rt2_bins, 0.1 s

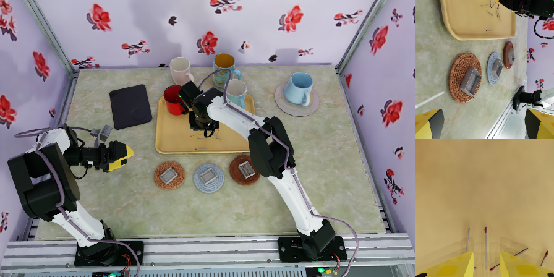R 434 16 33, 29 1 -96, 0 -100 -1, 20. L 269 262 117, 19 -86 -47, -6 -49 87, 68. Camera -158 16 955, 51 -1 -86, -2 -100 0

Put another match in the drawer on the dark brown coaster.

0 128 128 128 128 128 128 199 128 128 128 128 128 128 70
